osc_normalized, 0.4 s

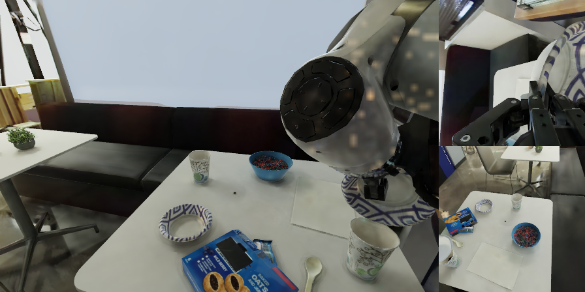R 282 49 259, -24 -82 -51, -20 56 -81, 9. Camera 328 522 471, 54 -74 -40, -82 -57 -2

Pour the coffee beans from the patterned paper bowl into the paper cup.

[0.195, -0.217, 0.095, 0.310, -0.016, -0.082, 0.82]
